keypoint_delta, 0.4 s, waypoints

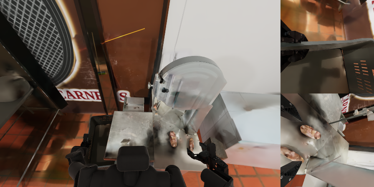R 396 932 319, -30 58 76, 94 3 35, 108. L -606 1432 526, -19 80 56, 98 21 3, 18. Camera 1602, 0 74 67, 100 0 0

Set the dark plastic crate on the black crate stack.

L500500501528506500470493499
